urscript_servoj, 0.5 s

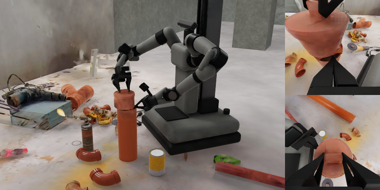R joints -53 28 -45 -119 25 62 -50, 419 98 418, 1 63 -78, 100 -1 0, 48. L joints -61 81 -98 -125 52 -16 4, 354 121 324, 64 -63 -44, -70 -71 0, 0. Camera 891 1625 974, -33 -88 -34, -94 35 0
servoj([-0.9198, 0.4829, -0.7883, -2.0816, 0.4314, 1.0749, -0.8737]) # right
rq_move(118) # right
servoj([-1.0631, 1.4142, -1.7164, -2.1836, 0.9067, -0.2787, 0.0784]) # left
rq_move(255) # left

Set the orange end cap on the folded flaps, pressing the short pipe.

servoj([-0.9146, 0.4852, -0.7849, -2.0821, 0.4291, 1.0714, -0.8738]) # right
rq_move(34) # right
servoj([-1.0639, 1.4149, -1.7171, -2.1789, 0.9094, -0.2667, 0.0724]) # left
